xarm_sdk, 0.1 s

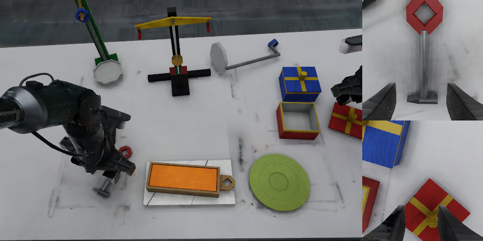R 358 -364 72, 17 5 -98, 19 -98 -1, 33. L 220 197 41, -14 8 -99, -41 -91 -1, 51. Camera 17 -2 569, 52 5 -85, -2 -100 -7
right.set_servo_cartesian([358.2, -364.0, 72.1, -179.3, -10.4, 10.8])
right.set_gripper_position(288)
left.set_servo_cartesian([220.3, 197.2, 41.0, -179.4, 9.3, -24.1])
left.set_gripper_position(445)

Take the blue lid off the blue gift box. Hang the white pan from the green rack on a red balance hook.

right.set_servo_cartesian([382.4, -338.6, 88.1, -179.4, -10.3, 6.3])
right.set_gripper_position(299)
left.set_servo_cartesian([246.5, 197.9, 67.1, -177.4, 2.6, -19.9])
left.set_gripper_position(460)
